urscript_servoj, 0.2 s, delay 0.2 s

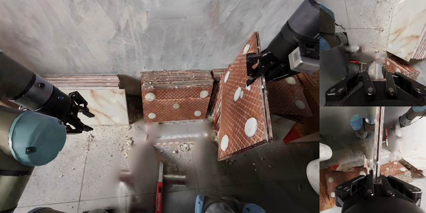R joints 76 -101 70 -61 -89 4, 385 -265 537, 3 2 -100, 30 95 3, 18. L joints 74 -112 103 -87 -109 73, 349 256 396, 0 -34 -94, 100 0 0, 46. Camera 128 49 869, 49 -7 -87, -8 -100 4
servoj([1.3311, -1.7567, 1.2142, -1.0594, -1.5589, 0.0743]) # right
rq_move(202) # right
servoj([1.2830, -1.9565, 1.7938, -1.5102, -1.9049, 1.2807]) # left
rq_move(122) # left

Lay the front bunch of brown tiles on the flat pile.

servoj([1.0020, -1.6870, 1.1491, -1.1014, -1.5031, 0.4432]) # right
rq_move(255) # right
servoj([1.2649, -1.9549, 1.7732, -1.4895, -1.8764, 1.2646]) # left
rq_move(121) # left
